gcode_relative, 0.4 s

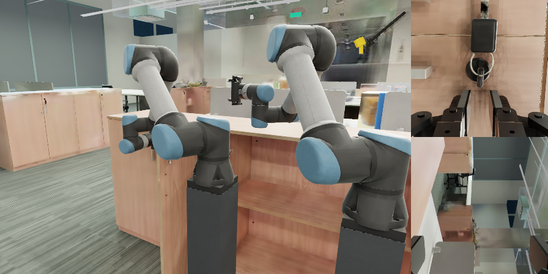R 478 430 603, 49 87 0, 0 0 100, 85. L 383 832 328, 100 7 0, 0 1 100, 17. Camera -803 -215 678, 83 51 -22, 53 -85 0

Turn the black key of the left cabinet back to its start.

T1 G91 G1 X0.0 Y0.0 Z0.0 A0.0 B0.0 C0.0 S84.8
T2 G91 G1 X3.3 Y3.3 Z-0.4 A0.0 B0.0 C-1.4 S16.7
